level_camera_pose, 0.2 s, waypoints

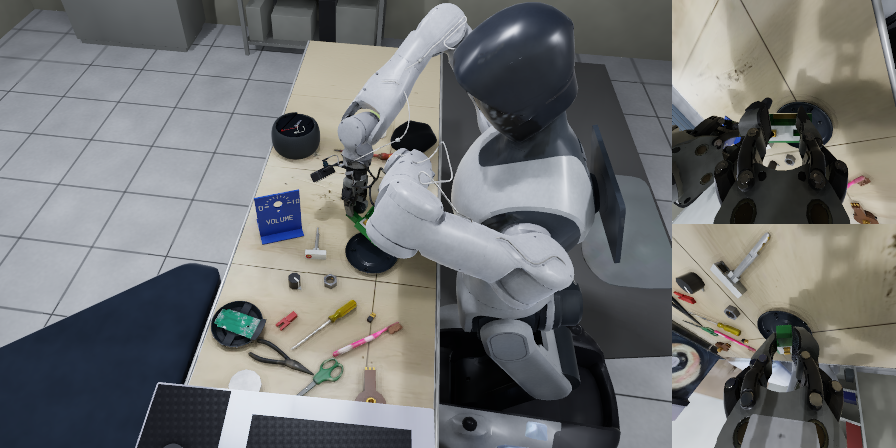R 54 1029 925, -6 95 -31, 58 29 77, 21. L 158 1011 923, -6 92 39, 73 31 -61, 31. Camera 1122, 1 76 65, 100 -1 0
R513757481494595469558529577021 L540753481494592539573531439031

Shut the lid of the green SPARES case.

R514757481494595469557529577000 L537750476494592539573530439000
